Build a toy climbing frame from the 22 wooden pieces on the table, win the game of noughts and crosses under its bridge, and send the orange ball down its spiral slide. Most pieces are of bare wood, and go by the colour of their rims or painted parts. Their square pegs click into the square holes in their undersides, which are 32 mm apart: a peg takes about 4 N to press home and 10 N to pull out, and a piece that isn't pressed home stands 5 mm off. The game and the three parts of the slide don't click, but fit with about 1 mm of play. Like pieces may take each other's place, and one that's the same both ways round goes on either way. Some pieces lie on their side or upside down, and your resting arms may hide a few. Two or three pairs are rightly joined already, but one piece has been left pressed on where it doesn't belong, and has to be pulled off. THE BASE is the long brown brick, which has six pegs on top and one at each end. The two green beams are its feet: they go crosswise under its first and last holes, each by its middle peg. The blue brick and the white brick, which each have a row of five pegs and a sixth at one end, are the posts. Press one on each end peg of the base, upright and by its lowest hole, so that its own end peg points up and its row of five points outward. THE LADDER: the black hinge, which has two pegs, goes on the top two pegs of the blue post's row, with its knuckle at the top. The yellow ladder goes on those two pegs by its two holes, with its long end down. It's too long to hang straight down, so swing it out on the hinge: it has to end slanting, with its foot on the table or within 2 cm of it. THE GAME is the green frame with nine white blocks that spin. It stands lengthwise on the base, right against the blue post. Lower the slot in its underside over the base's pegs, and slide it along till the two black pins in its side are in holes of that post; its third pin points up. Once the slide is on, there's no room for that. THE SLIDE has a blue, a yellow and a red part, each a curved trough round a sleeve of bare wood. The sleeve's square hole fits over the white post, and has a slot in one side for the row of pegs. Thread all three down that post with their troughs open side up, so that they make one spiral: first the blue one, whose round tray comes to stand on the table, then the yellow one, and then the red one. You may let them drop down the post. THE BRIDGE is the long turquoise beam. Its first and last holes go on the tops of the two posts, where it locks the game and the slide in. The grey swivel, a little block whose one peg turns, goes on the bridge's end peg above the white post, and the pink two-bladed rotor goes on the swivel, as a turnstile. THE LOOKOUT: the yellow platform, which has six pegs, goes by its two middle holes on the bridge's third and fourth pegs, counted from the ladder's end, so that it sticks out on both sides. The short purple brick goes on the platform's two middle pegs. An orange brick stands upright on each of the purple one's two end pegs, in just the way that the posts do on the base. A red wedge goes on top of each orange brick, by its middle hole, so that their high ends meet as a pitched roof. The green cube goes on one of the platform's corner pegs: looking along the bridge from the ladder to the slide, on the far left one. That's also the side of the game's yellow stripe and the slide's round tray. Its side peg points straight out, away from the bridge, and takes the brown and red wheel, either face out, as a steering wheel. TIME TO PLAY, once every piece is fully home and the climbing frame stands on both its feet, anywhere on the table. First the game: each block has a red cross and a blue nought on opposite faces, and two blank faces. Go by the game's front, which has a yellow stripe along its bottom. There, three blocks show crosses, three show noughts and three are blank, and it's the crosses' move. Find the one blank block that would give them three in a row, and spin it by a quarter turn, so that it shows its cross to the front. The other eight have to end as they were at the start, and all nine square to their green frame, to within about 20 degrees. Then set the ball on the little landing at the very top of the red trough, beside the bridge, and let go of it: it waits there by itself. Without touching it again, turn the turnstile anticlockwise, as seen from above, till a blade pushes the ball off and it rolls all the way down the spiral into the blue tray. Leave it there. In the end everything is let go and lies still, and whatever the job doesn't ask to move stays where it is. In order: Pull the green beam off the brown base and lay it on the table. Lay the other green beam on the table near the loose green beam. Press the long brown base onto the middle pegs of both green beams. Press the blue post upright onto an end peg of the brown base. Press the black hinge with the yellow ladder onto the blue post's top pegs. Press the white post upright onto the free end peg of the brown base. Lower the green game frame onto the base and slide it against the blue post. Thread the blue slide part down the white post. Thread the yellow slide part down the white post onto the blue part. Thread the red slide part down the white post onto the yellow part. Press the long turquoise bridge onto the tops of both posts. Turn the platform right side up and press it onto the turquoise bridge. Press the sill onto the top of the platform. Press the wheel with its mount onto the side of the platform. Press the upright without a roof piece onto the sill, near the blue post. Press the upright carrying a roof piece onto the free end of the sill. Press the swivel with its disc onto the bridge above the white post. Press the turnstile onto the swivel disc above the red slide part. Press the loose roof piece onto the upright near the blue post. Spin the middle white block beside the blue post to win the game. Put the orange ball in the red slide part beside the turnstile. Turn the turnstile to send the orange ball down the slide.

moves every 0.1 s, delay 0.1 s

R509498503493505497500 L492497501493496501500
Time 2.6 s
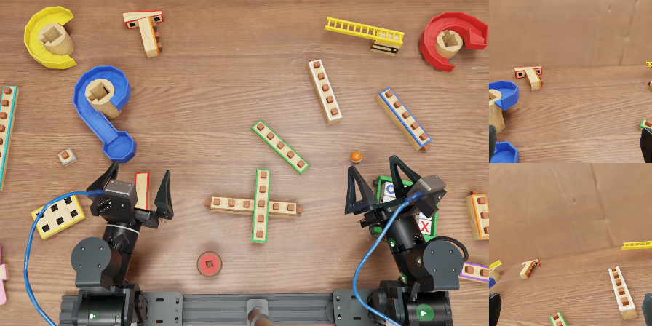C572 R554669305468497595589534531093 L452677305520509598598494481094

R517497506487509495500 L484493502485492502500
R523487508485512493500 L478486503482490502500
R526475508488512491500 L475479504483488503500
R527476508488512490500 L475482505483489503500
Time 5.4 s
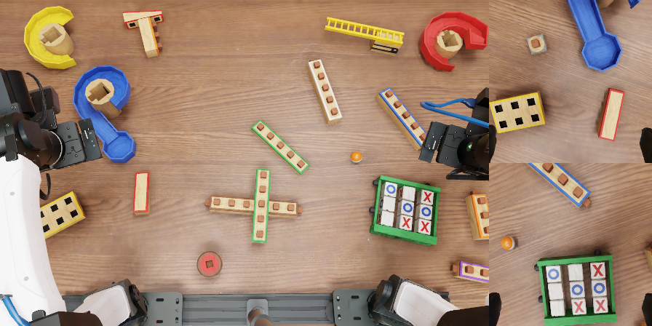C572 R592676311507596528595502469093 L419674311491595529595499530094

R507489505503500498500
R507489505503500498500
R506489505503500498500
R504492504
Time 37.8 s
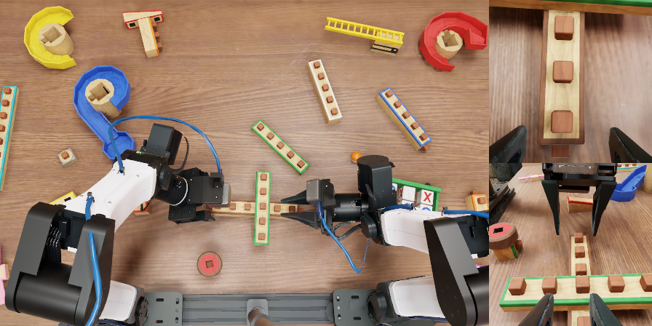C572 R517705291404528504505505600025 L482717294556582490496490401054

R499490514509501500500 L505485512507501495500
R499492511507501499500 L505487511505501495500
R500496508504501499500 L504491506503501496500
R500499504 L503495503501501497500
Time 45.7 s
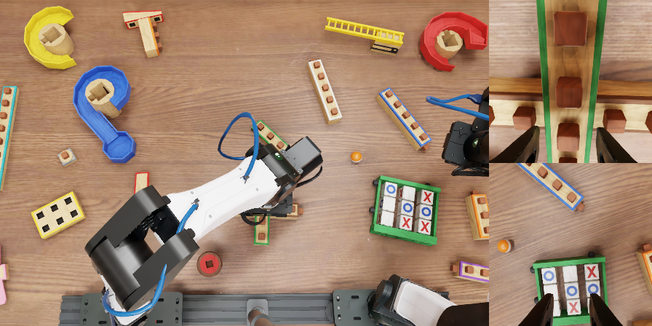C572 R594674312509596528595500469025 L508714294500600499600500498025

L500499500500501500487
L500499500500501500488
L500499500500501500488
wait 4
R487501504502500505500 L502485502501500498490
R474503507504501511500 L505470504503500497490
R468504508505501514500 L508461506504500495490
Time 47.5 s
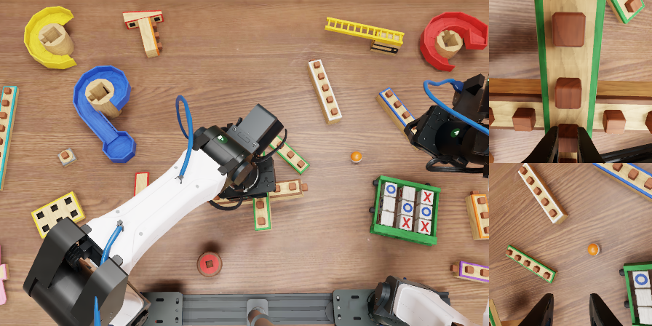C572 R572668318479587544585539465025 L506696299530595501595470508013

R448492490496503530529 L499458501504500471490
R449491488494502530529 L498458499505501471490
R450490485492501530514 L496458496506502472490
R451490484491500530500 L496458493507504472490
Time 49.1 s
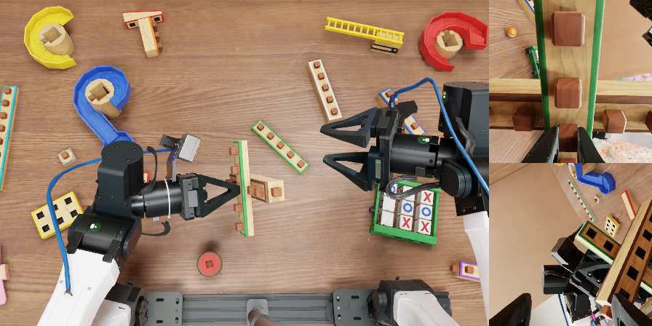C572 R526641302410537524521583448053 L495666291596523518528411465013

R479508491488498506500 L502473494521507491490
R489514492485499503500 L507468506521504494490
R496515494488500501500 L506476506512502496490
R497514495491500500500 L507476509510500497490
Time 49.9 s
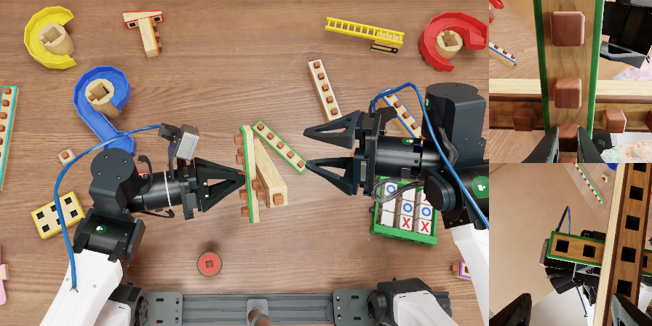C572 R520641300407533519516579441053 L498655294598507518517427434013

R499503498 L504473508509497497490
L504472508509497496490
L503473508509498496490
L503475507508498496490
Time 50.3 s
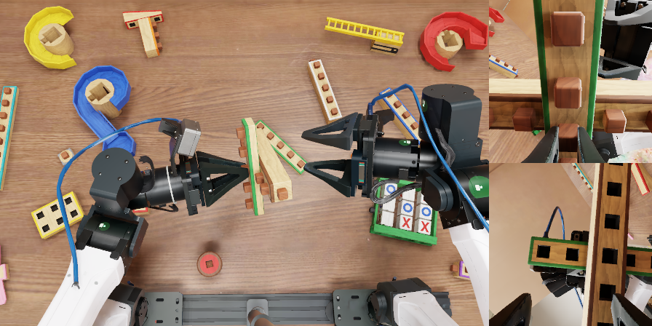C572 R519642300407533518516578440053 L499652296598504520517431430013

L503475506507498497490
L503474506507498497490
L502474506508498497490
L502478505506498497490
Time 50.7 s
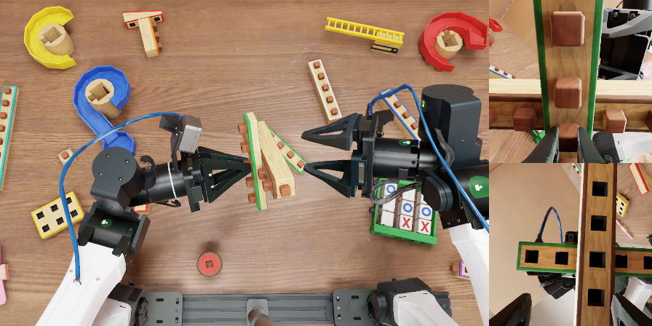C572 R519642299407533518516578440053 L500650298598501521517434427013

L501480503505498497490
L501481502504499498490
L500482502504499498490
L500482501504499498490
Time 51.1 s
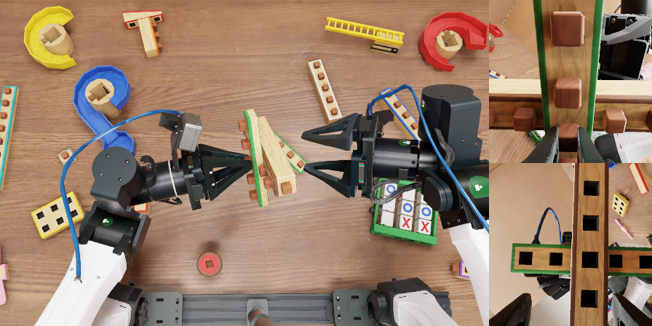C572 R519642299407533518516578440053 L500649298598500522517435426013

L500486501503499498490
L500490500
L500493499
L500495499
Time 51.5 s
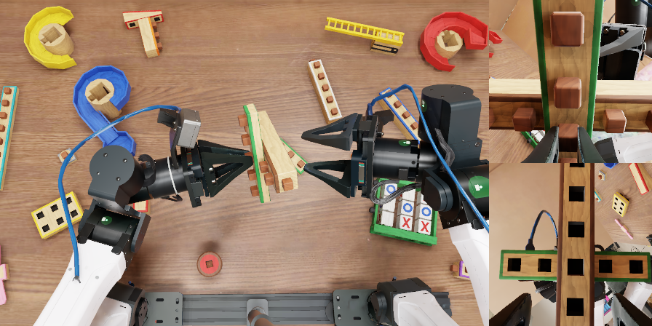C572 R519642299407533518516578440053 L500646299597499523517436425013

L500497499
hold
hold
hold
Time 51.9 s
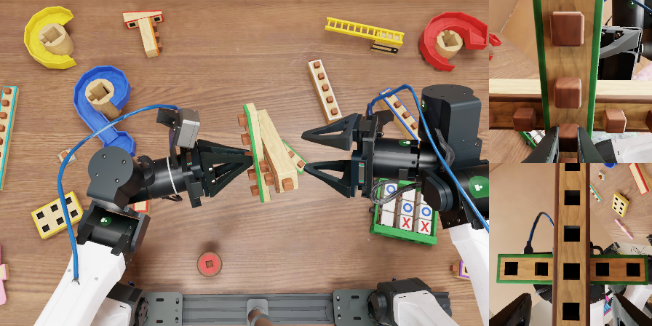C572 R519642299407533518516578440053 L500645299597498523516437424013

R490502501
R482504501500499500500
R484505502
R487507504496502500500
R488506506497503500500
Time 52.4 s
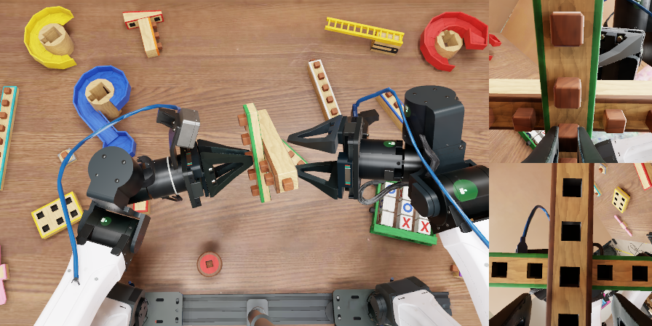C572 R514643299406532515518579442053 L500645299597498523516437424013

R489506506497503499500
R494505506498503499500
R495504507499503499500
R494505508499503499500
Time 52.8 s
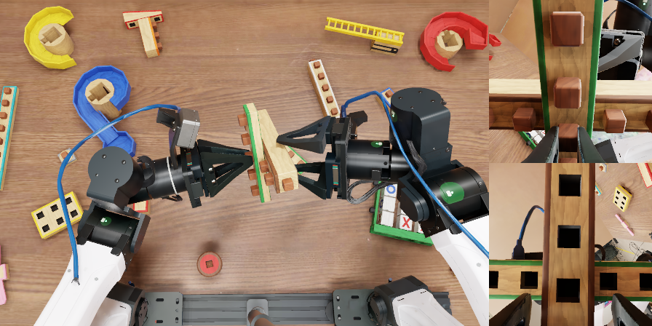C572 R510644299406532514518579441053 L500645299597498523516437424013

R492505507
R492507508498502499500
R493507508498503499500
R495506508499503499500
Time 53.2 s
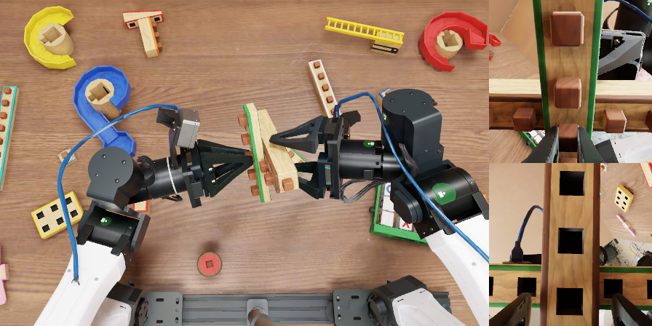C572 R508644299406532514517579441053 L500645299597498523516437424013

R498505507499503499500
R499504507
R500503506
R500502506
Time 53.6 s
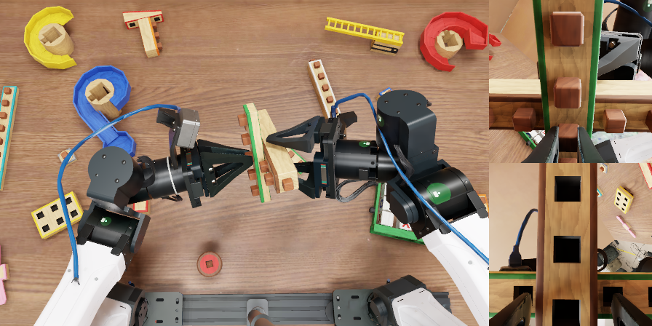C572 R507645299406532515517578440053 L500645299597498523516437424013

R500502506
R500502505
R500501503
hold
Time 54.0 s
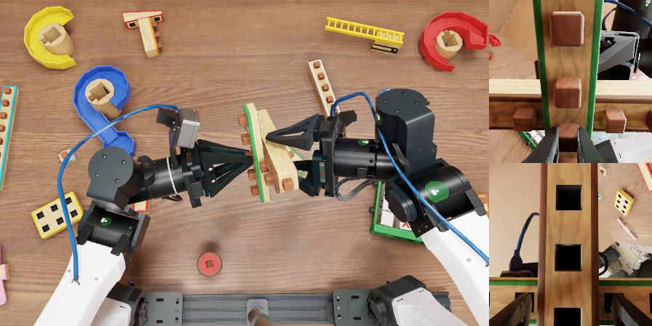C572 R507646300407533516517578440053 L500645299597498523516437424013

hold
hold
R500500500500500500460
R500500500500499500460
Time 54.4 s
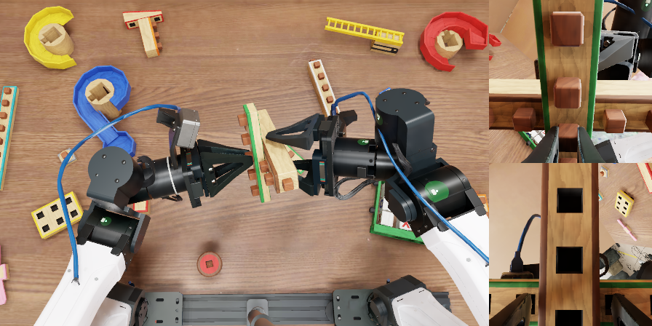C572 R507646301407533517517578440043 L500645299597498523516437424013

R500500500500499500468
R500500500500499500470
R500500500500499500470
R500500500500499500470
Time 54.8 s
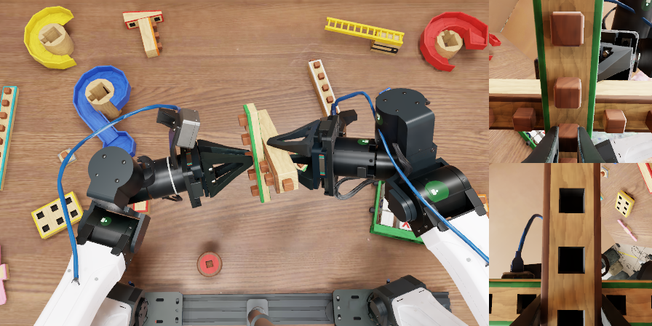C572 R507646301407533517517578440031 L500645299597498523516437424013

hold
hold
hold
hold
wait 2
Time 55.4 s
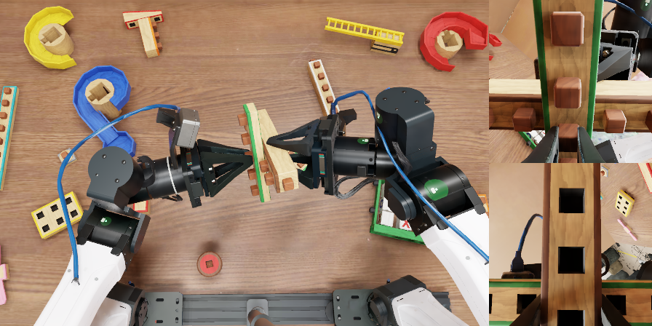C572 R507646301407532516517578440031 L500645299597498523517437424013

hold
R505501506501504499490 L497501500
R509502512502507497490 L496501501499499500490
R510503513502507497490 L495502501
R512503517503509496490 L495501502499498500490
R514504519503511496490 L494501502
R516505521503513495490 L493501503
R516505521503513495490 L493501503
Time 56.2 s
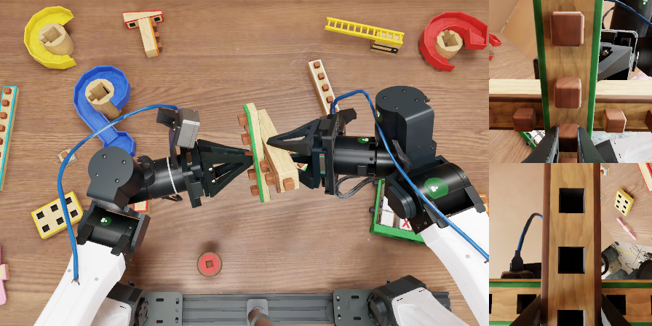C572 R507646301407532515517578440031 L500645299597498523516437424013

R518505523503514495490 L493501503500497500490
R520506526503516494490 L492501503500497500490
R521506527503517494490 L492500504500496500490
R522507529504518493490 L491500504500496500490
R523507530504519493490 L491500504500496500490
R523507530504519493490 L491500504500496500490
R523507530504519493490 L491500504500496500490
R523507530504519493490 L491500504500496500490
R522507529504518493490 L491500503500496500490
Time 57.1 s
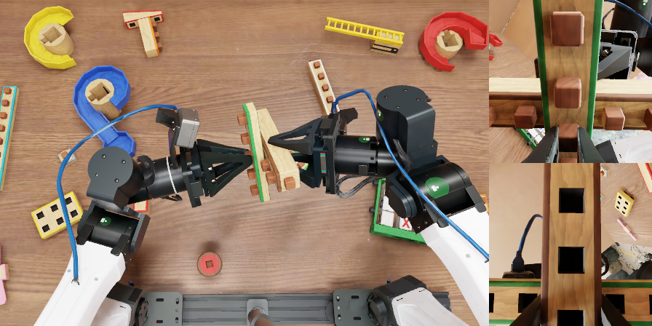C572 R509646303408534519516578439031 L499645299597498525518437424013

R512504517503511495490 L496502500
R505499506502504498490 L499507502
R501497501 L500508502497500501490
R499496498 L500508502497501501490
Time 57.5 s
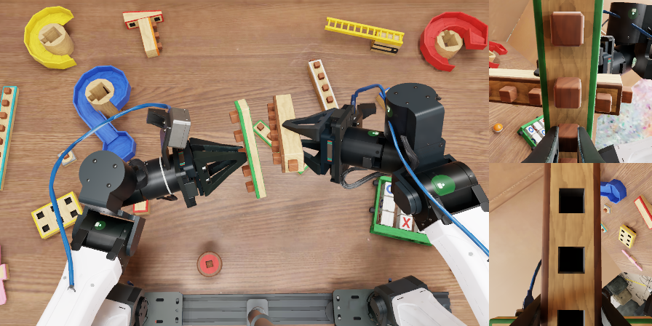C572 R513649309414539532513578439031 L498643299596496527519439423013

R499496497 L500507502
R499496497 L500506501
R498496497 L500504499
R498496497 L500503499
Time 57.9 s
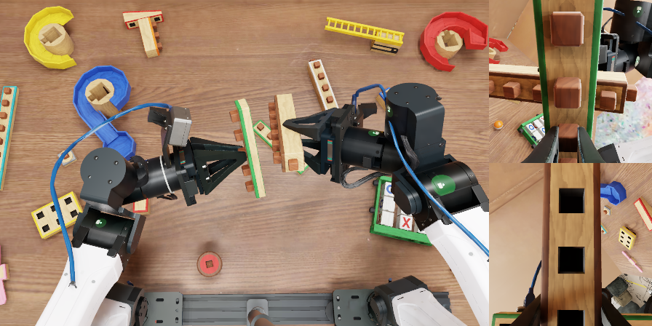C572 R513649310414539533513578439031 L498644300596497526519438424013

R499496497
R499496497
R499496498
R499498499
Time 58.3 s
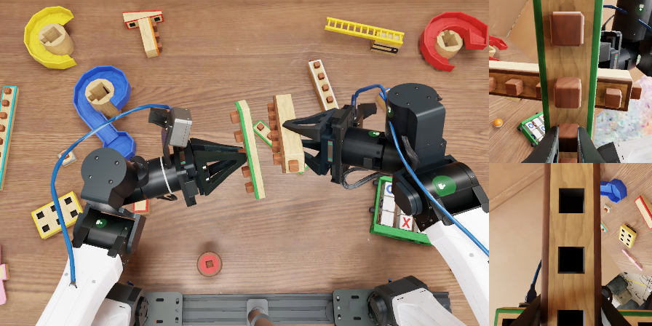C572 R513648309413539532513579439031 L498645300597498526519437424013

hold
hold
R510505510503503495490 L497510500497494502490
R520512520506507489490 L494521499493489505490
R522513524507508488490 L493520499495488505490
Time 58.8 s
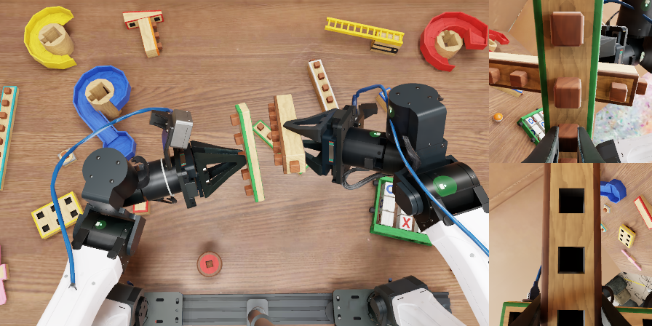C572 R514649310414540533514579440031 L497648299596501527521434428013

R527513528510508484490 L496514513496487506490
R532513529512508481490 L499516526492486508490
R538514530513507478490 L501520532488486510490
R541515529513506476490 L501516535488486512490
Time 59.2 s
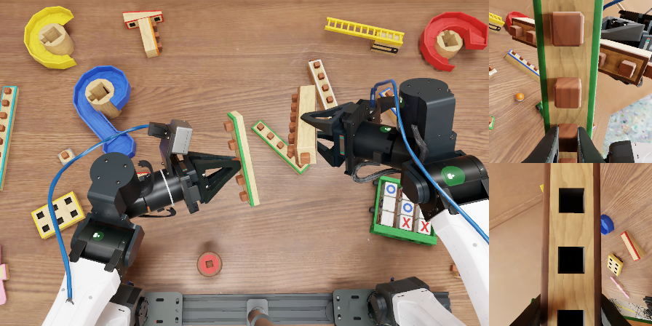C572 R523654316423549542521580444031 L495658301591514538535427442013

R529510521510504481490 L501503526496490508490
R530510518510503480490 L501503524497491508490
R535511518509503479490 L502508524494491510490
R530509516507503483490 L502506520495493508490
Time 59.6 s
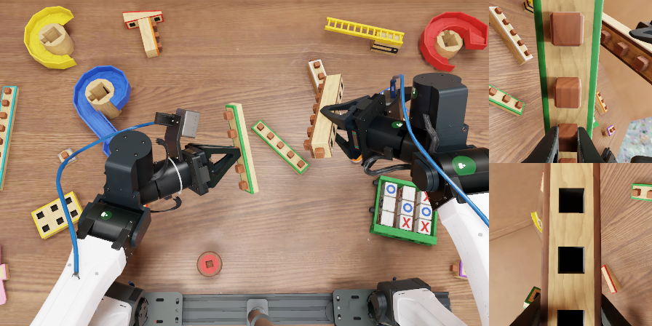C572 R533658321435558549534580450031 L495667309584531543550424459013

R533511515506502481490 L501509520495493510490
R537512513505502478490 L501512520494493512490
R531509513504502482490 L502506517497495509490
R534510511503501480490 L500509517496495511490
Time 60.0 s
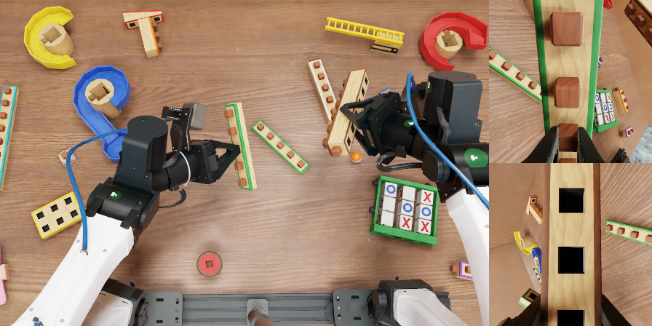C572 R541661323445565553544576453032 L495674312578546543560425472013

R539511509502500477490 L499514516494495513490
R532509509502500481490 L501508515497496510490
R535509507502499479490 L500511514496496512490
R540511504500498478490 L499514514494496514490
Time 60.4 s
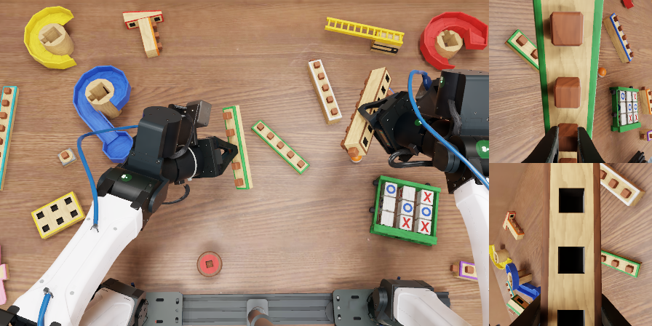C572 R552665325459573554559567454032 L493683315568562540571431484013

R534508504500499482490 L500509514497497511490
R536509503499497480490 L498512512497497513490
R540510499497496478490 L497515510495498515490
R534508500498498481490 L499510511497499512490
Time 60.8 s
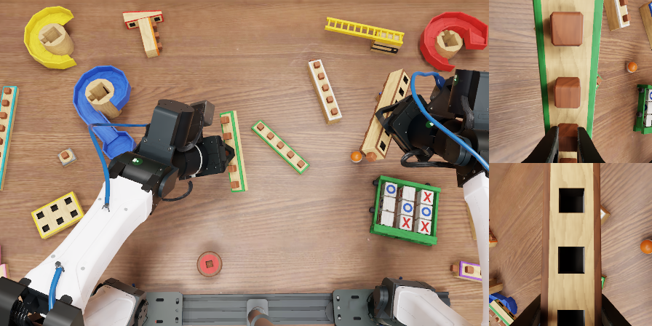C572 R560667325468579553569557455032 L492690316559573535579439493013

R536508498497496480490 L497513510497499513490
R540509494494495479490 L495515508495499516490
R534507497495496482490 L498510508497499513490
R535507495494495481490 L496511508497500514490
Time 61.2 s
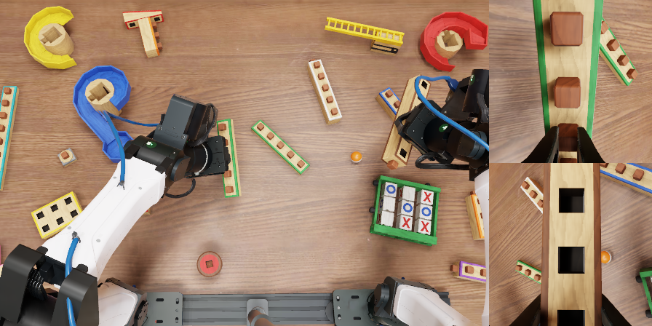C572 R571671322482586548580541456032 L489699315545586524589454501013

R538507490492493480490 L493513507496500517490
R544507485490492478490 L491518505493501520490
R546507483489491477490 L489520504493502521490
R544505481488489478490 L487517504494503522490
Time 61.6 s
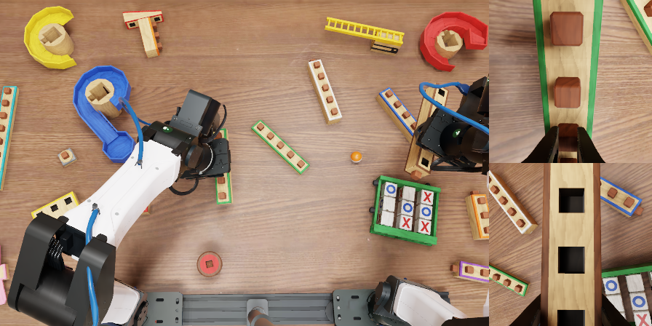C572 R582673318494591540588524460032 L486706313529595512595471505013

R542504481487488479490 L487515504495504521490
R531502487490491484490 L492508507498503516490
R520501494493494489490 L493510507499503513490
R512500497496497493490 L495511506500503511490
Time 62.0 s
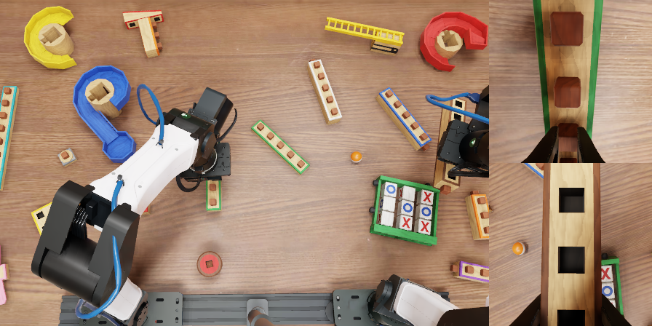C572 R591674313505595531595505468032 L481712312511599501599489504013

R509500499497499496490 L495513504499503510490
R509501499497501497490 L497509504500502508490
R508501499497502497490 L500507506502501505490
R507501499498502497490 L502506507503501503490
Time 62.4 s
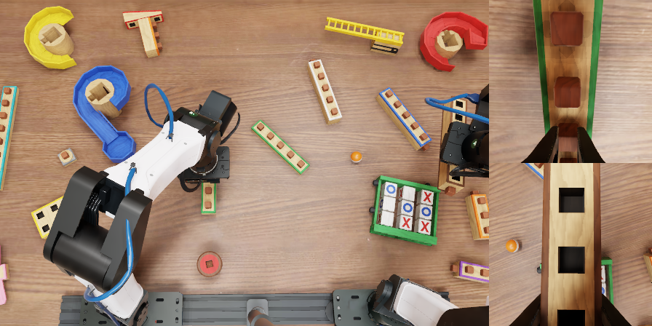C572 R592674312507595530596503471032 L479717311503600497600497502013

R506500499498502498490 L502508505502501502490
R504500500 L502510504
R502500500 L501511502
L501512500
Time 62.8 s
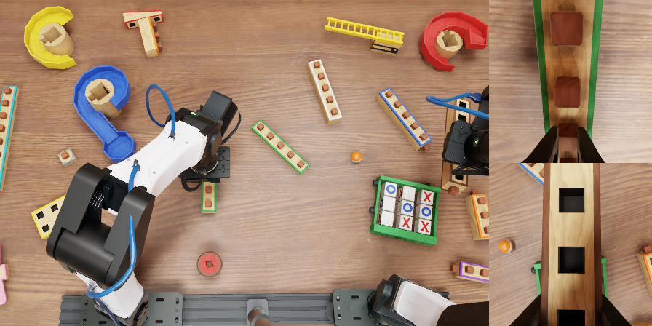C572 R594674312509595528595500470032 L479718312503600498600497502013

L501512500
L500509500
L501506500
L501504501
